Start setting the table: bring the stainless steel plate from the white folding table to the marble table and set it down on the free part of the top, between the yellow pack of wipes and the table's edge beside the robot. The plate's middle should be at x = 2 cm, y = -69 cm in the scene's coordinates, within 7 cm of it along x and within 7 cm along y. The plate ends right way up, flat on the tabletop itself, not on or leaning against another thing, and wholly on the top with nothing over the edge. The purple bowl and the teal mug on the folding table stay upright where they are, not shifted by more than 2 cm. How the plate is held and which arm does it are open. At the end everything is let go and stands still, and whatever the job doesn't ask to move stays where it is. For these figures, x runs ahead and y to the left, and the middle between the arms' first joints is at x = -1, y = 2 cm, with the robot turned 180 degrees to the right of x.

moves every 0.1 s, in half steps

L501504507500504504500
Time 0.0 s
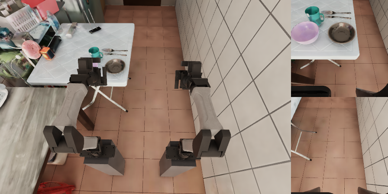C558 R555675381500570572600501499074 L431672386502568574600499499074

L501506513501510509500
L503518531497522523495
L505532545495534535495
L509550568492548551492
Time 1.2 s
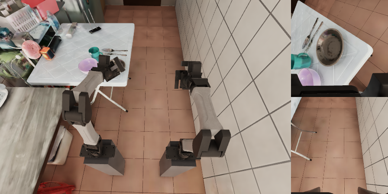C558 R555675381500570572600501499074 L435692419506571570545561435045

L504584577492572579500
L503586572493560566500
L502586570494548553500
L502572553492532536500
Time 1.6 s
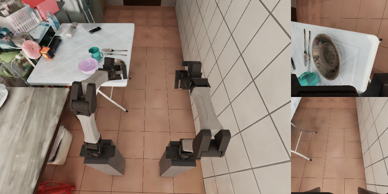C558 R555675381500570572600501499074 L436703430505573568506568427046

L503558536493518523500
L501538520495510513500
L500528511496506509500
L500528504495504507500
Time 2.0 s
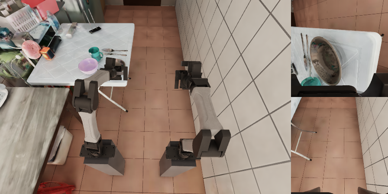C558 R555675381500570572600501499074 L436705433505573568498568427046

L499532502494502504500
L499532502494500504500
L500532500494500504500
L498530499494500504500
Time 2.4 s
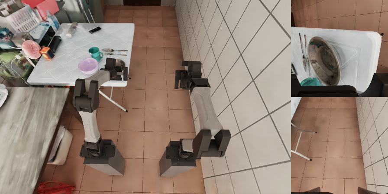C558 R555675381500570572600501499074 L436707434504574567497567426046

L501520498
L503510499
hold
hold
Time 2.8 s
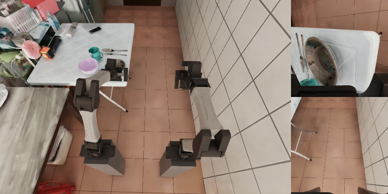C558 R555675382500570572600501499074 L436709434503575566496566425046

hold
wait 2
L500508506
L498514514
L498524525
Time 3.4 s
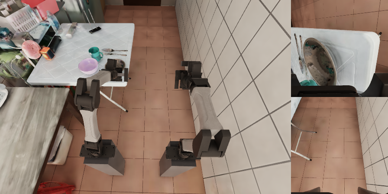C558 R555675382500570572600501499074 L436711435503575566496566425046

L497524535
L498526538
L496524537
L498522532501500498484
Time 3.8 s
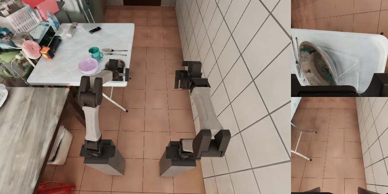C558 R555675382500570572600501499074 L437717440503575566496566425040

L498518527501500498484
L497510523501500498483
L497506518503500499493
L497500514503500499477
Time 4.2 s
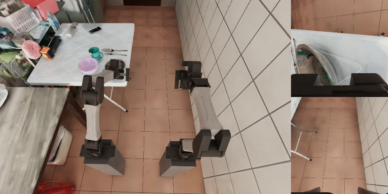C558 R555675382500570572600501499074 L437719443503575566496566425014

L495498507501500498486
L496498505501500498494
L495502502499500497495
L496502500499500497495
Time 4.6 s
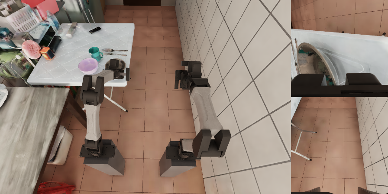C558 R555675382500570572600501499074 L437719444503575566495566425005

L496502500499500497495
L496494500
L494488500
L494466498
L494446493
L495416485
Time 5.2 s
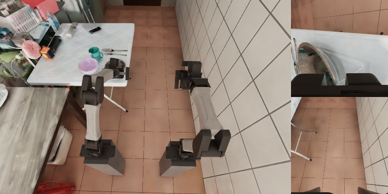C558 R555675382500570572600501499074 L437718443503577563495563423005

L496390479
L496372473510500497495
L498362478517500496495
L499372487519500497495
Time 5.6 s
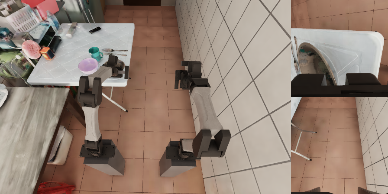C558 R555675382500570572600501499074 L436710438502580561495561421005

L499392487517500496495
L499420491514500497495
L500436494512500496495
L500440494512500498495
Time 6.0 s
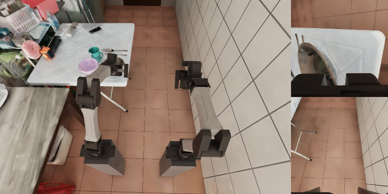C558 R555675382500570572600501499074 L436705438502578562495562422005

L500440494512500498495
L500442494512500498495
L500442494512500498495
L500446494510500497495
L500462494507500499495
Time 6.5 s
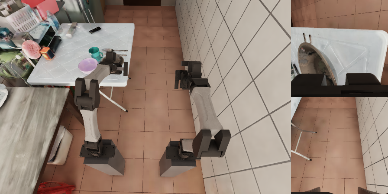C558 R555675382500570572600501499074 L436698438503575566496566425005

L500486494
L500508496
L500518496
L501514498
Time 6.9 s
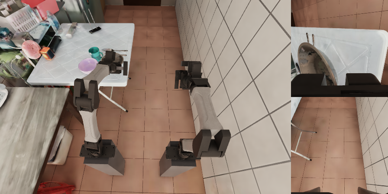C558 R555675382500570572600501499074 L436697437503575566496567425005

L502508501
L502508501
L500508500
L500506500
L500506500
L502506501
L500506500
L499506502
L499506502
L500506500
L500506500
L500506500
L500504500
L500504500
L492500493498496499495
L487496484500494500495
L464484460500484500495
L440466439503476499495
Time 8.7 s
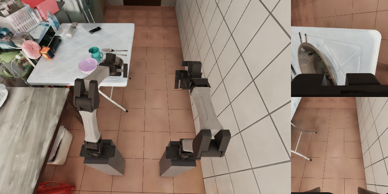C558 R555675382500570572600501499074 L435701434503577563496563423005

L404436416509462499495
L377410403514454502495
L365412392516448502495
L364430383512446503495
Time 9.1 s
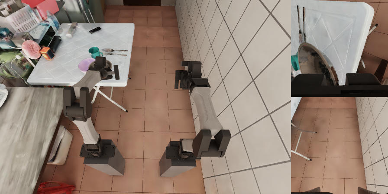C558 R555675382500570572600501499074 L420696419491577563512564424005

L369454376507446503495
L372466373506446502495
L376472368507446503495
L377472366507446505495
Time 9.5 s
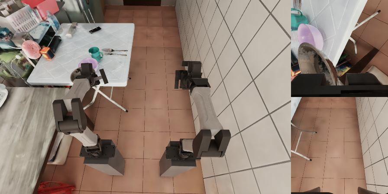C558 R555675382500569572600501499074 L397693396472576558534565432005

L382474364507448505495
L385476363507448505495
L391482359505450504495
L395488359505450504495
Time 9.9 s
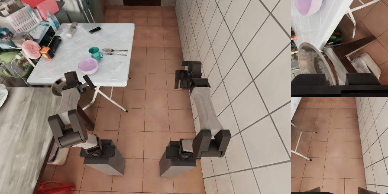C558 R555675382500569572600501499074 L378692374456575549551566445005

L400492356505452504495
L405498356503454503495
L409500358503456503495
L413502363504458506495
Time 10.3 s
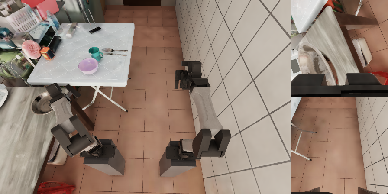C558 R555675382500569572600501499074 L361695349443575534566566463005

L418506366504460506495
L421510365503462503495
L423516363501464503495
L425522366501464503495
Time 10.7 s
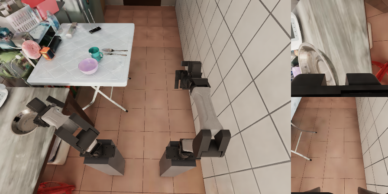C558 R555675382500569572600501499074 L346697324434573518571569485005

L431542371498466499495
L438558371498466495495
L450564389498470495495
L458564406500474496495
